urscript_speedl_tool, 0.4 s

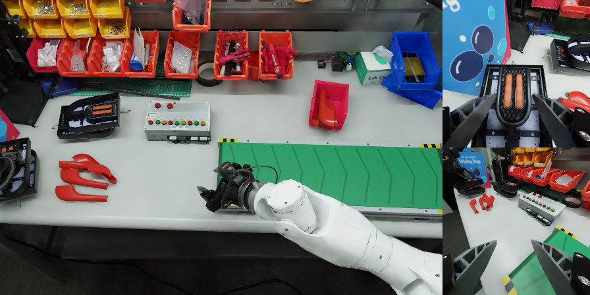R -62 866 480, -64 53 55, 65 0 76, 61. L -622 871 557, -12 81 57, 98 0 21, 63. Camera 965, -3 83 56, 100 4 0

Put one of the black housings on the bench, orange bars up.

speedl(in_tool([0.000, 0.000, 0.000, 0.00, 0.00, 0.00]), a=5) # right
rq_move(66) # right
speedl(in_tool([0.059, 0.046, -0.101, 0.00, 0.01, -0.01]), a=5) # left
rq_move(200) # left
